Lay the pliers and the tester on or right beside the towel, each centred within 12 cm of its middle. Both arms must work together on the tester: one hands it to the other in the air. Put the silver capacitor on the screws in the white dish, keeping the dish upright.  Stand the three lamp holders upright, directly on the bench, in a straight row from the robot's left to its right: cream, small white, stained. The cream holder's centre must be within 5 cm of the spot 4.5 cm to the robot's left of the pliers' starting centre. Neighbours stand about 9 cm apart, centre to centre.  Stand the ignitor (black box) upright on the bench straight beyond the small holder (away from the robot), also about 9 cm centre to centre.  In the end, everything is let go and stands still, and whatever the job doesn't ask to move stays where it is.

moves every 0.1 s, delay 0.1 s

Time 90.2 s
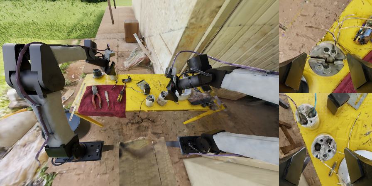C557 R542596315432570523535502594083 L444611376555569547565500424087

R534466490499498498500
R537469489499497498500
R543472489499497499500
R530478488499496499500
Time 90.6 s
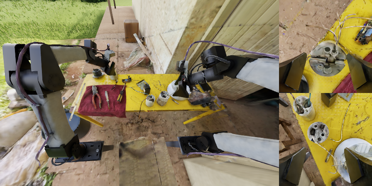C557 R554587316433570526537500593083 L444611376554570547565501424087

R527479487498495499500
R529481486496495499500
R535478489496496500500
R528483489497496500500
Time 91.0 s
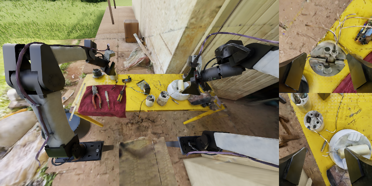C557 R564582317434570527537498593083 L444611376554570547565501424087

R521485485496495501500
R516487483496495501500
R516485486496496501500
R515486487496497501500
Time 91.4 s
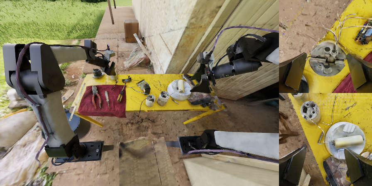C557 R570579316434571526535498594083 L444611376554570547565501424087

R511488488496497501500
R509490487496497502500
R508490487496498502500
R507490488496498502500
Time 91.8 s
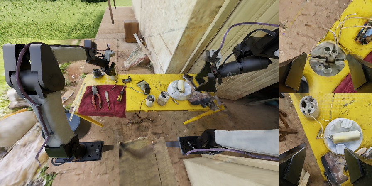C557 R574578316434571525534498594083 L444611376554570547565500424087

R506489489496498502500
R506489489495498502500
R504491489495499502500
R502493488495499502500
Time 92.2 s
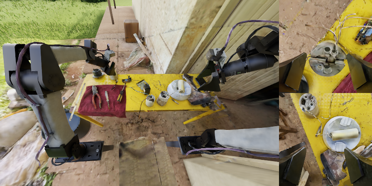C557 R576576316434571525533498594083 L444611376554570547565500424087

R499494488495499502500
R499494489496499502500
R500494489496499502500
R500494489496500502500
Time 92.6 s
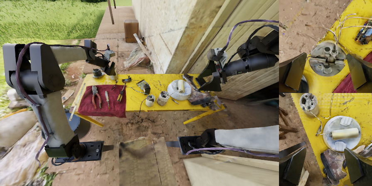C557 R577576316434571524532498595083 L444611376554570547565500424087

R499494490496500502500
R497496491496500502500
R497498493496500501500
R498500495497500501500
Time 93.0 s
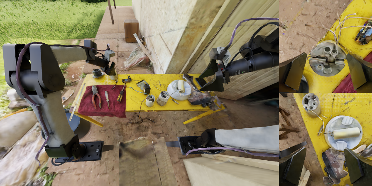C557 R576575314433571522532501595083 L444611376554570547565500424087

R499500497
hold
hold
hold
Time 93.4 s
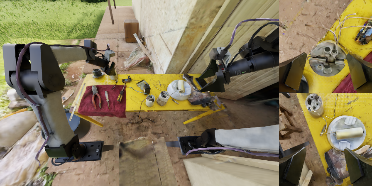C557 R576575313432570521532503595083 L444611376554570547565500424087

hold
L501500500500500500460
L501500500500500500460
L500500501500500500460
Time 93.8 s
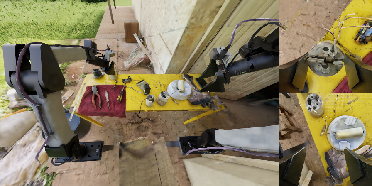C557 R576575313432570521532503595083 L444611376554570547565500424069

L500500501500500500460
L500500501500500500460
L500500501500500500460
hold
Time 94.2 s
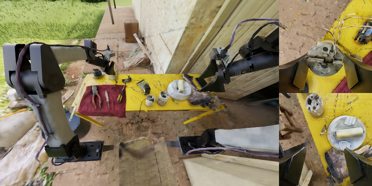C557 R576575313432570521532503595083 L444611376554570547565500424069

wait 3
L496485498
L493470495
L493453489
L493437486502501500490
L502433480506504500490
L512431476509506500490
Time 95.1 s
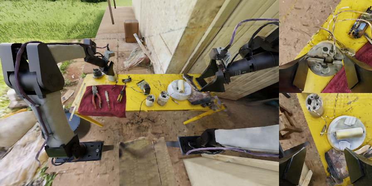C557 R576575313432570521532503595083 L443608370554574539565493424069

L519438475511508499490
L526455470509509499490
L534472466506511499490
L537481465505511498490
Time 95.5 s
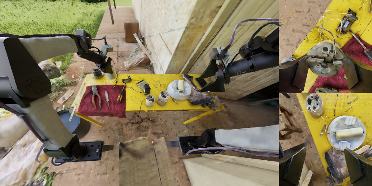C557 R576575313432570521532503595083 L448597361556573539560496420069

L527479478507508498490
L525474482509508497490
L527470483512508497490
L532470478512509497490
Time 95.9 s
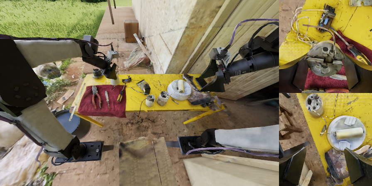C557 R576575313432570521532503595083 L455600350558575531555493416069

L528470486512508497490
L528471487512508496490
L527474486512507496490
L531476477511508496490
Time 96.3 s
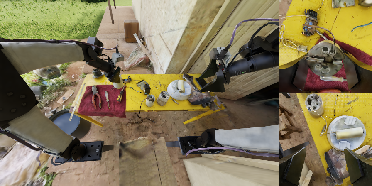C557 R576575313432570521532503595083 L463599342560575527547493412069

L527474486511507496490
L528474487511506496490
L528475487511505495490
L531478478509506496490
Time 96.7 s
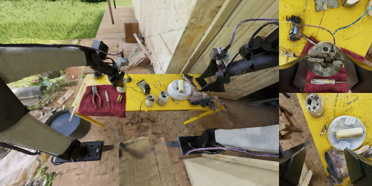C557 R576575313432570521532503595083 L471599333563574523540494409069

L526477485509505496490
L526476487510505495490
L526478486510504495490
L530479479509505495490
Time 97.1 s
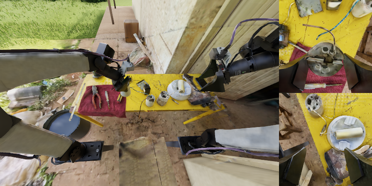C557 R576575313432570521532503595083 L478599325564575518533494406069

L527478486509504495490
L527478487509504494490
L527480486510504494490
L531482481509505495490
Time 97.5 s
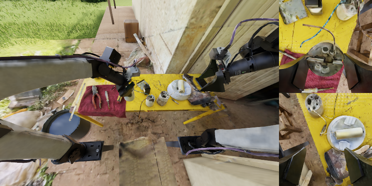C557 R576575313432570521532503595083 L486599316565575513527494404069

L533490479509506494490
L530495485509504494490
L522500492509502494490
L518494501509500493490
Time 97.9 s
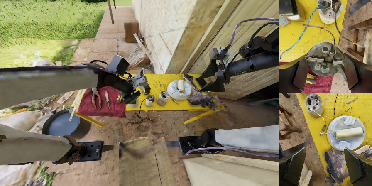C557 R576575313432570521532503595083 L493604305565576507518493402069

L515492509510499492490
L513493513510498492490
L511495512509499493490
L511496511508499494490
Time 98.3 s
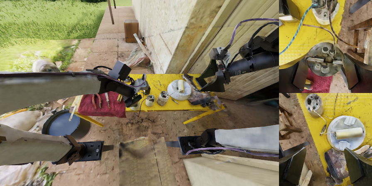C557 R576575313432570521532503595083 L494607305566574508519495402069

L511496511508499494490
L511497510507499494490
L511499509506500495490
L511500509506500495490
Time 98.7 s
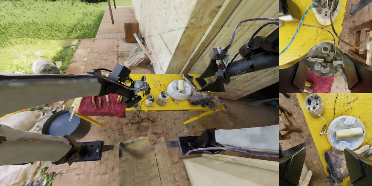C557 R576575313432570521532503595083 L494609305567574510519496402069

L511500509506500495490
L510498508506500495490
L510494509506500495490
L510492509506500495490
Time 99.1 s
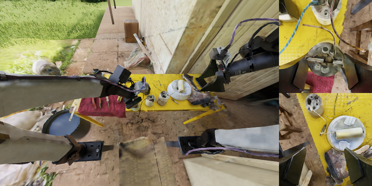C557 R576575313432570521532503595083 L494611305567573510519496402069

L509492509506500496490
L509493508505500496490
L508493507505499496490
L506494506504499497490
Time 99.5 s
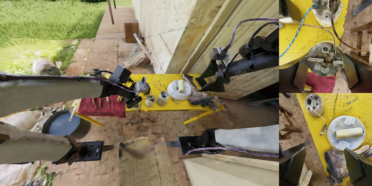C557 R576575313432570521532503595083 L496610306569572512518498402069

L504496505503499498490
L502496503
L501497502
L500498501
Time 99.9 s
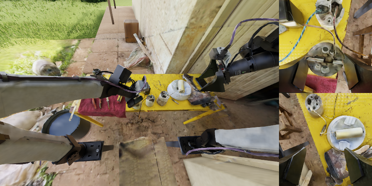C557 R576575313432570521532502595083 L497610307570570514519500402069

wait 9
L500502498
L501506496
L501505497
L502502499
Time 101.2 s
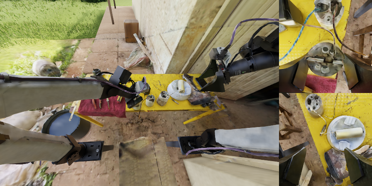C557 R576575313432570521532502595083 L497611306569571513519500402069

L502499501501500499515
L502499501500500499515
L502499501500500499514
hold
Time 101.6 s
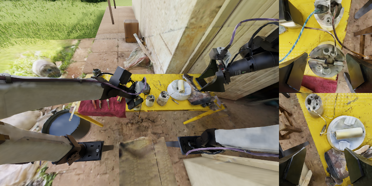C557 R576575313432570521532502595083 L497611307570570515519502402083

L499502498
L499502497
L499502497
L499502497
L499502497
L496490497
L493479496
L489460496
